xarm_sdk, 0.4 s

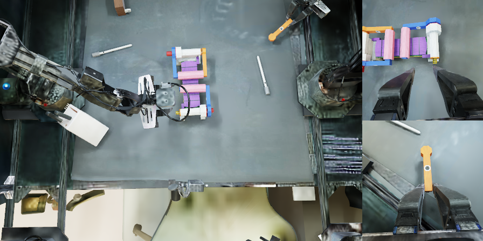R 241 -351 60, -40 45 -80, 77 63 -4, 13. L -62 73 120, 15 -60 -78, -99 -9 -12, 33. Camera -291 28 1039, 18 1 -98, -1 -100 -1
right.set_servo_cartesian([240.7, -351.1, 59.8, -177.3, -36.8, 127.6])
right.set_gripper_position(179)
left.set_servo_cartesian([-61.7, 73.0, 119.7, -171.1, -37.6, -90.5])
left.set_gripper_position(453)

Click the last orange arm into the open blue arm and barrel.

right.set_servo_cartesian([221.3, -303.5, 86.7, -169.8, -35.8, 115.5])
right.set_gripper_position(0)
left.set_servo_cartesian([-14.8, 59.1, 169.4, -158.7, -34.8, -90.3])
